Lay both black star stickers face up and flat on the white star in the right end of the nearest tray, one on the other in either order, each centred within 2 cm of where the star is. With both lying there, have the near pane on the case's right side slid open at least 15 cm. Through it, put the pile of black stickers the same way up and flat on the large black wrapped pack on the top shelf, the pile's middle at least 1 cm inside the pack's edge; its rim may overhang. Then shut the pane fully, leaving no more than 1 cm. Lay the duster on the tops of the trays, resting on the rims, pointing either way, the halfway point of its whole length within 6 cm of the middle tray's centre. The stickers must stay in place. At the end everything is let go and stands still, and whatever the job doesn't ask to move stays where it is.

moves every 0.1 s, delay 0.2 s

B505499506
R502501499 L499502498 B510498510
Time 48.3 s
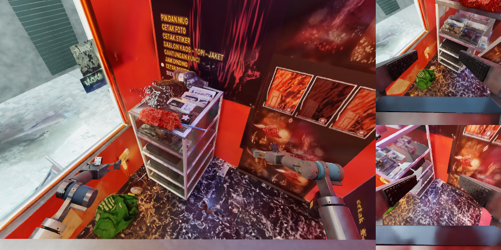C544 R590686397498568573600501501092e598636255 L394694387498566575600502501092e391638241 E500545

R502502499 L499502498 B514497511
R502501499 L498502498 B517496514
R502501499 L498502498 B518495515
B519495515
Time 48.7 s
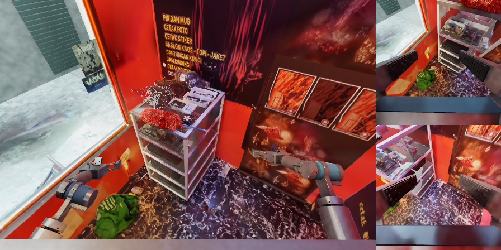C544 R589686399498568573600501502092e598636256 L393694387498566575600502501092e391638241 E500545

B519495516
B519495516
B519495516
B518495516
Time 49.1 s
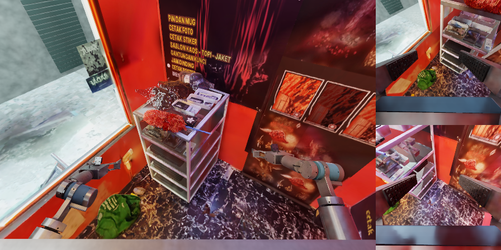C544 R594688397498568573600501502092e603639253 L399696385498566575600502501092e397640239 E500545

B518495515
B518495515
B518495515
B518495516
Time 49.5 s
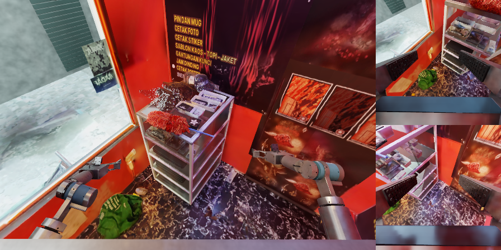C545 R593694395498568573600501501092e602645252 L398702384498566575600502501092e395647238 E500545

B519495516
B519495516
B519495515
B518494515
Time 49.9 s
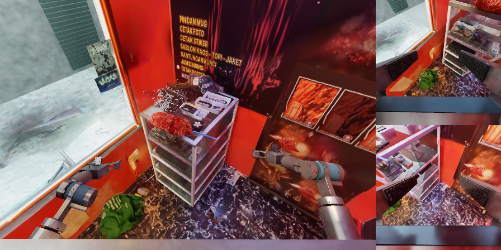C545 R591689399499568573600501501092e598640255 L395697389499566575600502500092e391641244 E500545

B518494516
B518494516
B518495516
B519495516
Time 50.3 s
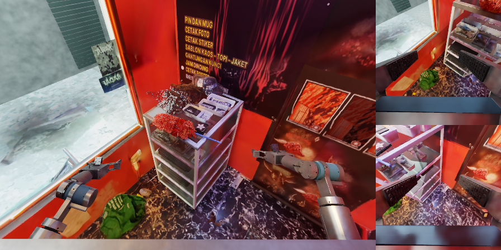C544 R596687399497568573600501502092e605638255 L400695386497566575600502502092e398640240 E500545

B519495515
B518495515
B518495515
B518495516
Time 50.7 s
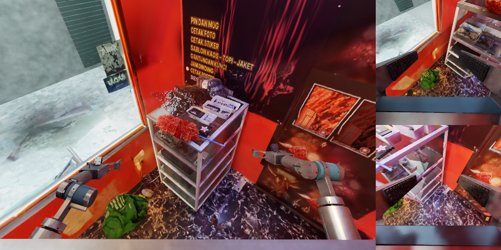C544 R596687400497568573600501503092e606638257 L400695387497566575600502502092e399640241 E500545

B518495516
B518495516
B518495516
B518495515
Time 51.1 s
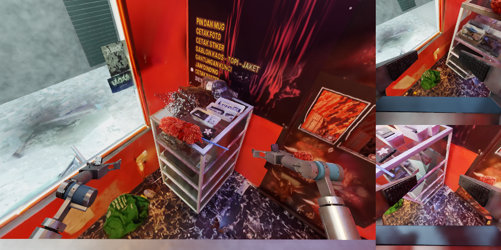C544 R594688397498568573600501501092e602639253 L398697386498566575600502501092e395641240 E500545

B519494515
B519494516
B519494516
B518495516
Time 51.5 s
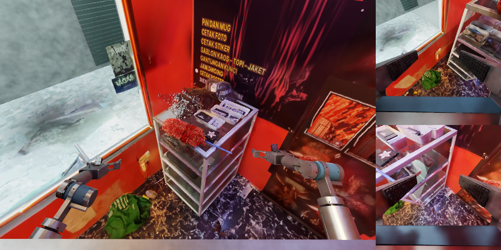C544 R593690398498568573600501501092e601640255 L397698387498566575600502501092e394642241 E500545

B518495516
B518495515
B518495515
B518495516
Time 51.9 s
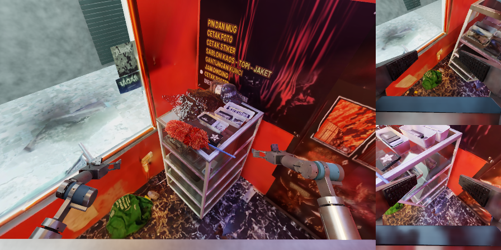C545 R593690399498568573600501502092e602641256 L397698388498566575600502501092e395642242 E500545

B518495516
B518496516
B519496516
B519496515
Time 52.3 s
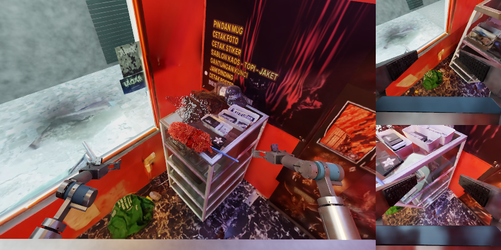C545 R599692400497568573600501502092e608643257 L403700387497566575600502502092e402644241 E500545

B519496515
B519497515
B519497516
B519497516
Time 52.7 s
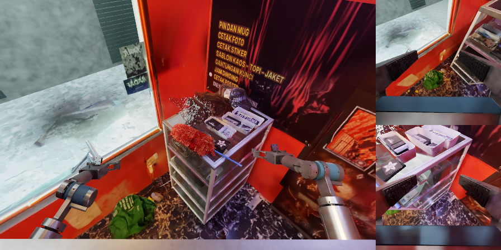C545 R592693397498568573600501502092e600643254 L396701386498566575600502501092e394645240 E500545

B519497516
B519498516
B519498516
B519498515
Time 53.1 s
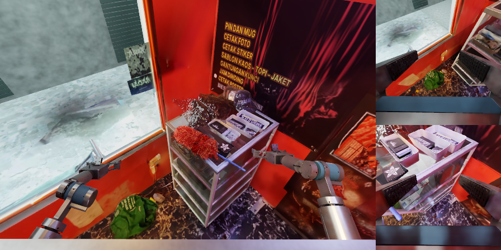C545 R595690396498568573600501502092e603641252 L399698384498566575600502501092e396642238 E500545

B519497515
B519497516
B519497516
B519497516
